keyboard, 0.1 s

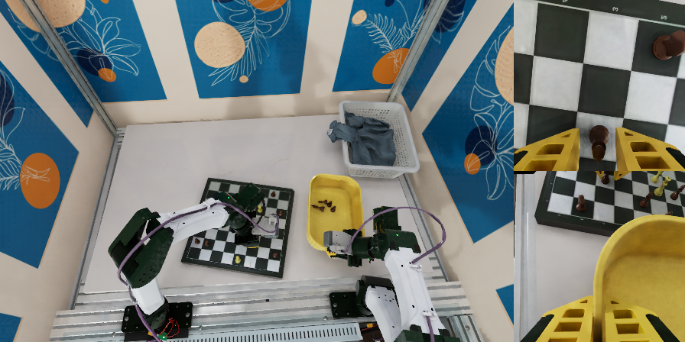R 197 850 291, -71 67 23, 10 -22 97, 5. L -23 909 347, 33 94 -2, -3 -2 -100, 21. Camera 954, -2 83 55, 100 2 0

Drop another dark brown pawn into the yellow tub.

R> x5 L> x4
